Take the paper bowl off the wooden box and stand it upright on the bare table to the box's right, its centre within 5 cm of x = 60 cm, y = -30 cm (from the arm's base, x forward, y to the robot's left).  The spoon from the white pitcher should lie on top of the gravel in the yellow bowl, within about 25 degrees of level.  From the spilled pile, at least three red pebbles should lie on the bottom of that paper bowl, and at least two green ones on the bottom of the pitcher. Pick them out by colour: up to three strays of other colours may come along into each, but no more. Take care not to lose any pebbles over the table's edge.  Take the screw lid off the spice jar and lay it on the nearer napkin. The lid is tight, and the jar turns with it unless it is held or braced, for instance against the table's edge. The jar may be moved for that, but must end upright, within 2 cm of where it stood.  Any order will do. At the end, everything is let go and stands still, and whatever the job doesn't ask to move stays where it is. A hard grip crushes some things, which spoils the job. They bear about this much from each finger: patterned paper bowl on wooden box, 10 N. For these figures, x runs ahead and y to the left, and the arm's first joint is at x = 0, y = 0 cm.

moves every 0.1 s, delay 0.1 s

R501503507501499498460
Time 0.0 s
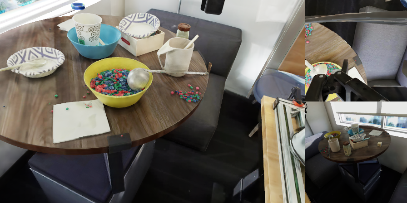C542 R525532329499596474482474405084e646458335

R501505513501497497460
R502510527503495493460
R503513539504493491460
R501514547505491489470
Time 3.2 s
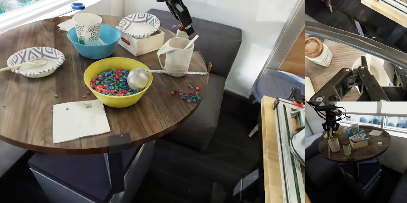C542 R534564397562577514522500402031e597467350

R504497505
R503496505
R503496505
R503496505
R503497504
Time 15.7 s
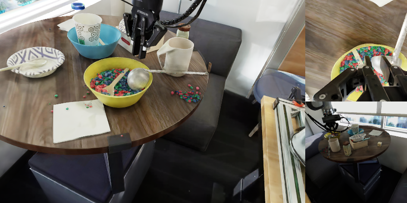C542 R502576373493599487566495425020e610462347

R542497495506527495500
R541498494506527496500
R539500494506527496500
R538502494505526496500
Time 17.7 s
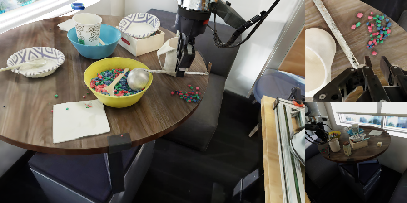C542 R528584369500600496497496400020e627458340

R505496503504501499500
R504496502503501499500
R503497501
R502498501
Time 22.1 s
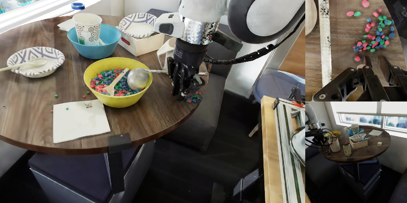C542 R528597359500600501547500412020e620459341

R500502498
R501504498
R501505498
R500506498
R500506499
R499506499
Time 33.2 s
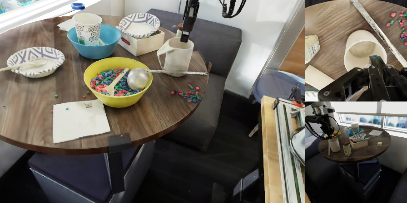C542 R531572393499600498479498402005e629458342

R495527511502504499495
R497524510502503499495
R498521509502503499495
R498518509502503500495
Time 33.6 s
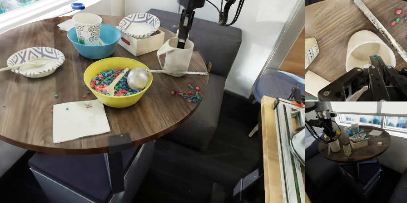C542 R530577394500600498477498403005e625458344

R499517508502502500495
R499517508502502500495
R500518507502502500495
R500517507502502500495
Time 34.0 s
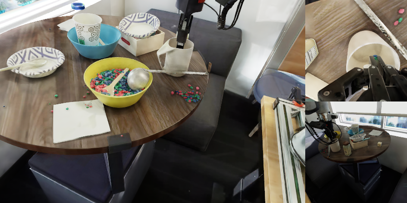C542 R530580394501600498477498403005e623458345

R500514506502502500495
R500511506502502500495
R499509506502502500495
R499508506502502501495
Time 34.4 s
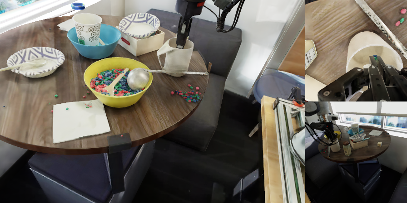C542 R530581394501600498477498403005e622459345

R499508506502502501495
R500508506
R501506504
R501503503
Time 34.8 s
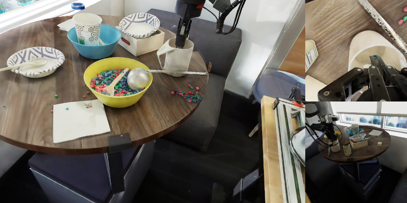C542 R530583395500600499475499403005e621459346

hold
hold
hold
hold
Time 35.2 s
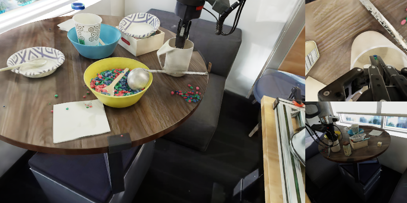C542 R530584396500600499475499403005e621459346

hold
hold
R500499499500500500517
R500499499500500500517
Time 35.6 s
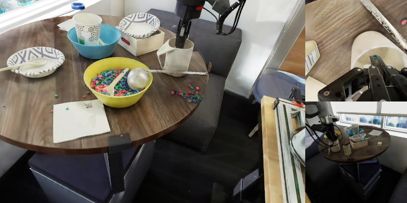C542 R530584396500600499475500403005e621459346

R500499499500500500517
R500499500500500500507
hold
hold
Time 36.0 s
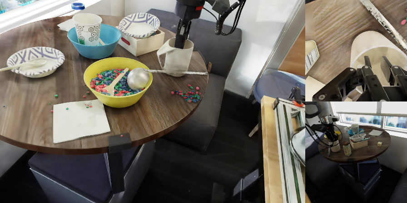C542 R530584396500600500475500403022e621459346

hold
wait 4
R500492500
R500485500
R500473500
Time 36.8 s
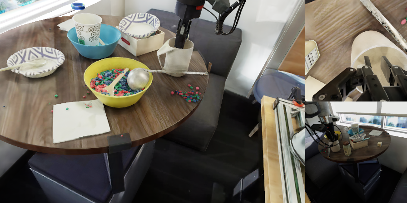C542 R529583396499600500475500403022e622459345

R501462500
R500459505499502500500
R499459509497505501500
R497468517495510503500
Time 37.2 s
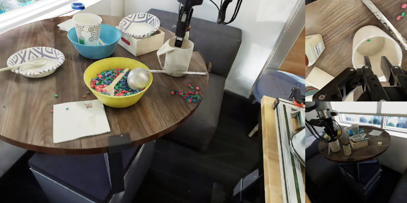C542 R528572398498600501474500403022e626458344

R495477523492514506500
R491486529489517508500
R489492533487519510500
R485496536487520511500
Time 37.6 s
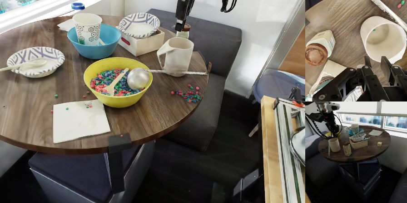C542 R528565406489599497459493409022e627458344

R482499538487520511500
R479501540488520512500
R477502542488520512500
R476503544489519513500
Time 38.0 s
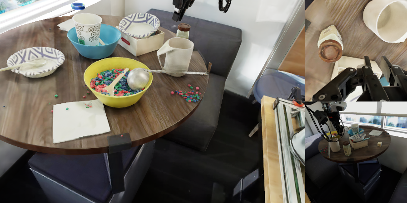C542 R525563416477597489442477422022e625459348

R476503545489519513500
R477504546490519513500
R478505546490519513500
R479508546491518513500
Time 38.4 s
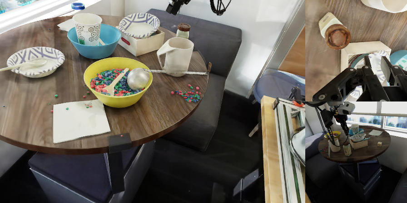C542 R521562428462592486430462439022e620460352

R480510543492517512500
R483511535494513509500
R484514528495510508500
R485516523496507507500
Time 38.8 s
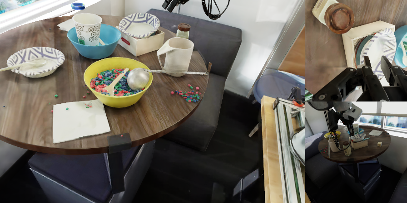C542 R519564438452587487425452455022e616462357

R486516520497505506500
R488516518498504505500
R489513516499503504500
R490512513500502503500
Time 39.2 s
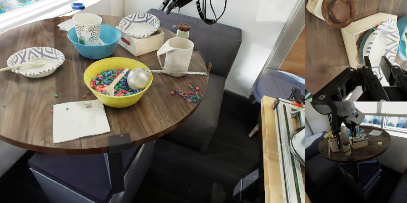C542 R517567441448585487424448461022e613463359

R490512511500501503500
R491513510501500503500
R491514510501500503500
R491513510
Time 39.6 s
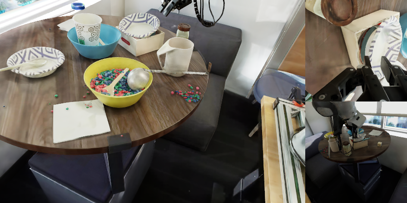C542 R516569442447584487424447462022e612464361

R492510509
R492507508
R492505508
R492505507
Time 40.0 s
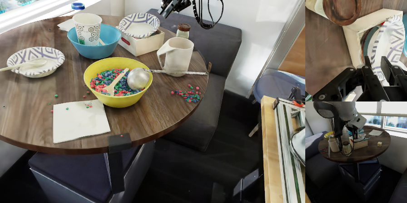C542 R516571442447584487424447463022e610464361

R492505507
R494505506
R496505505
R498502503
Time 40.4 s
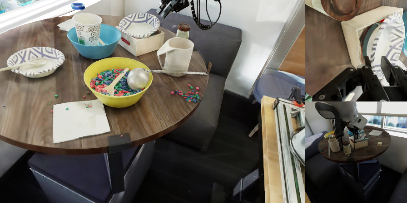C542 R515572444446583488425446462022e609465362

hold
R499498499
R499498498
R500499497
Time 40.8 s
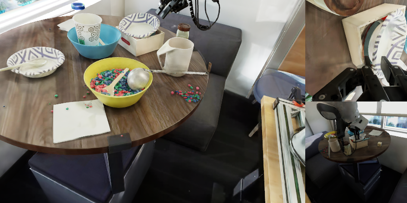C542 R514572445446583488425446461022e608465363

R501499498
R502499498
R502499499
R502499498
R501499498
R501499498
R501499498
R501499498
R501499498
R501499498
R501499498
R501499498
R501500498
R501500498
R501500498
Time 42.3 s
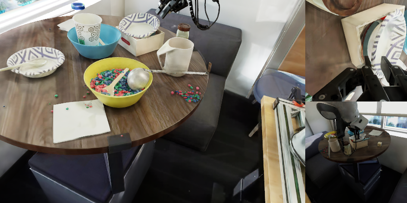C542 R514572445446583488426446461022e608465363

hold
hold
hold
hold
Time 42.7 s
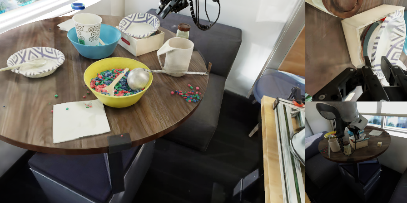C542 R514572444446583488426445462022e609465362

hold
R495507499
R490513497
R490514498
R488517500
R488519502
R488519504
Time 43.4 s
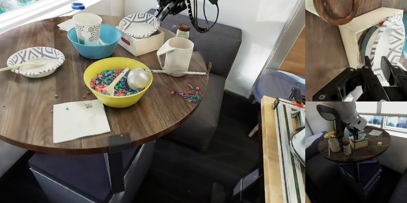C542 R512574442445583487425445462022e608466362

R490516505
R490514506
R490513507
R489513507
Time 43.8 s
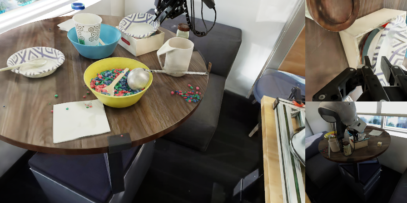C542 R511577441446583487425445463022e606466363

R488514507
R488514508
R489512508
R491509509
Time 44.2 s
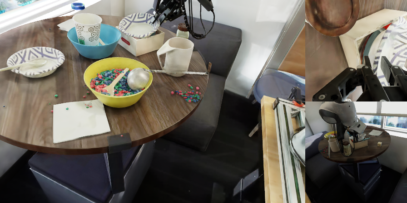C542 R510579440446583487424445464022e605467363

R491507510
R491506510
R491506510
R493506509
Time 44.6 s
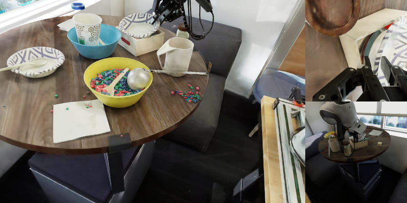C542 R509580441446583488425445463022e604468364

R495505507
R497503504
R499500502
R501498501
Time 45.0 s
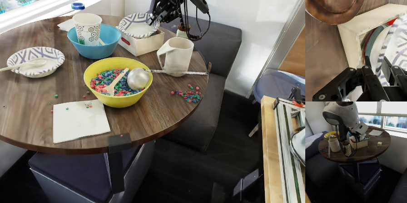C542 R508582442446583488425446461022e602469366

R502497500
R503498499
R502498498
R502498497
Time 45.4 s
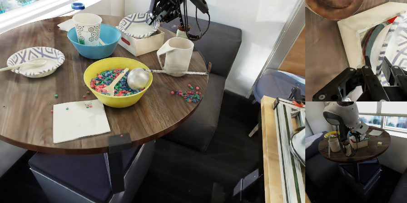C542 R508582443446583488425446462022e602469366

R502498497
R502498497
R502498497
R502498497
R502498497
R502499497
R502499497
R502500497
R502500498
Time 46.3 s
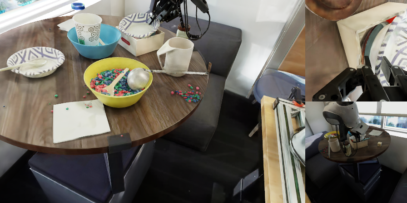C542 R508581443446583488425446462022e602469366

hold
hold
R500500500499500500493
R500500500499500500493
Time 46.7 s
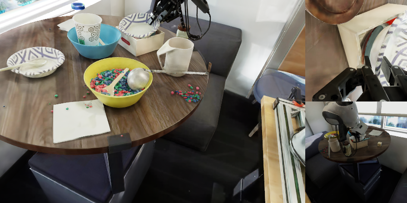C542 R508581442446583488425446462020e603469365

R500500500499500500495
hold
hold
hold
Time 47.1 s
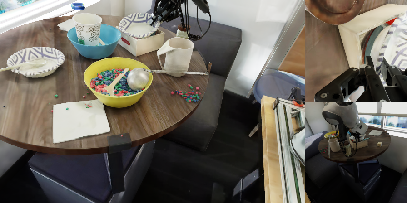C542 R508581442446583488425445462014e603469365

hold
hold
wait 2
R499500502497499508500
R500500502493498515500
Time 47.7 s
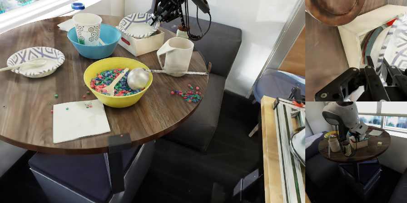C542 R508581442444582487426444463014e603469366

R501500503492497521500
R503503505491497523500
R502499505493497517500
R500493503495496511500
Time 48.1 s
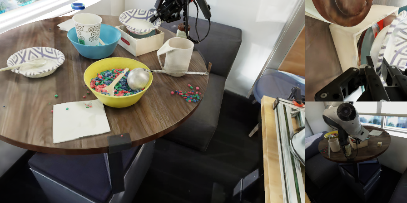C542 R509578442428566477441425468014e605469369

R498485503497496504500
R496477504498496501500
R507480512499495498500
R520485520498495495500
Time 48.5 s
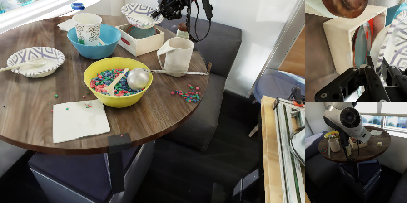C542 R509573443426561472447421468014e606470371

R532492528498496494500
R538499533497497494500
R539504535497497494500
R537509535497496494500
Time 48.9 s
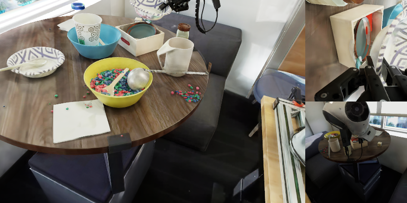C542 R519568450428562469447422468014e609470374

R535513536497496493500
R533515537497495493500
R531523536497495493500
R530530535497496493500
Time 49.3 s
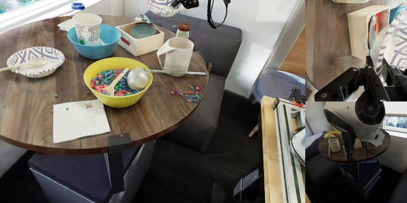C542 R530568459430562465446422468014e609473379

R524542530498497494500
R519549524499497495500
R511542517500496495500
R508540513501496496500
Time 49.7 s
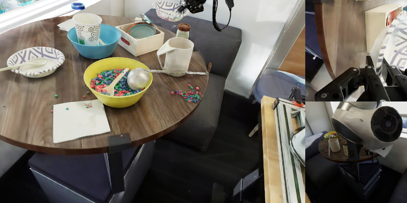C542 R537578465432563463444423470014e608478386

R505536512501497497500
R506534511501497497500
R505528511501498498500
R503526510502498498500
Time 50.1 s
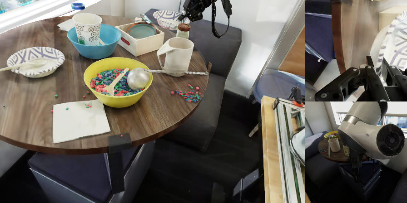C542 R539585466434564461444423469014e607482390

R502523509
R500522508
R499518508
R499518509
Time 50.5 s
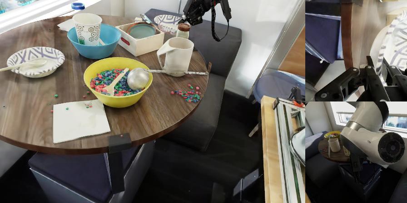C542 R540589466434564461444423469014e606484391

R498518509
R498519509
R498521509
R498519510
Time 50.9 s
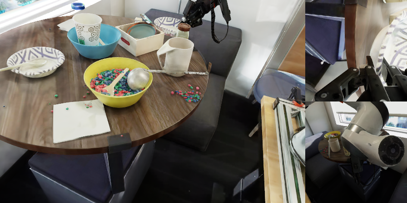C542 R540591466435564460444423468014e605485392

R497516510
R497514510
R497512510
R497511510
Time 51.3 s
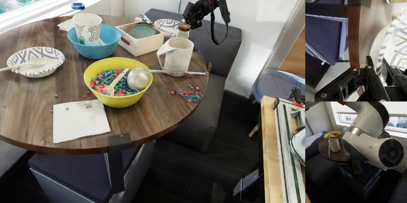C542 R540592466435564460444423469014e605486393

R497511510
R497510508
R497508505
R498505503
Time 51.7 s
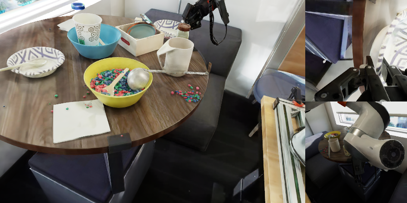C542 R539595468435565461443424467014e605487394

R499501501
hold
R500498500
R501498499
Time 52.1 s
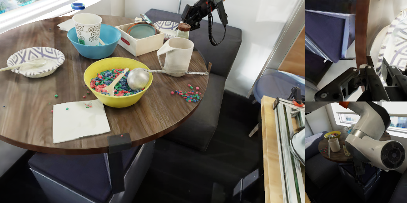C542 R539595469435566462443425467014e604487394

R501499499
R501499498
R501499498
R501499498
R501499498
R501499498
R501499498
R501499498
R501499498
R501499498
R501499498
R501499498
R501499499
R501498499
R500498499
R500498499500501500511
R500499500500500500511
R500500500500500500509
hold
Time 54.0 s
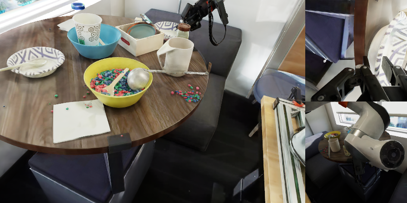C542 R539595468435566462443424467026e605487394

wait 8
R509491506
R519482512
R524470512501499498500
R526460509503496496500
R518454497506492492500
